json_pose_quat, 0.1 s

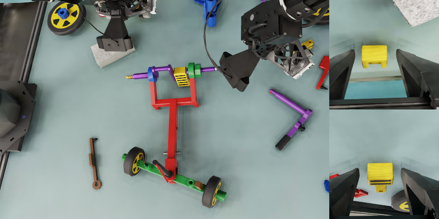R 155 -268 22, 27 -39 -88, 84 54 2, 46. L 305 118 25, 46 -4 -89, 7 100 -1, 45. Camera -244 -205 707, 34 29 -89, 10 -96 -27
{"right": {"position": [0.155, -0.268, 0.022], "rotation": [0.216, 0.467, 0.851, -0.109], "gripper": 0.046}, "left": {"position": [0.305, 0.118, 0.025], "rotation": [0.235, 0.032, 0.971, -0.014], "gripper": 0.045}}

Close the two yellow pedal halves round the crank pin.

{"right": {"position": [0.155, -0.272, 0.016], "rotation": [0.217, 0.466, 0.850, -0.114]}, "left": {"position": [0.307, 0.117, 0.022], "rotation": [0.236, 0.031, 0.971, -0.015], "gripper": 0.046}}
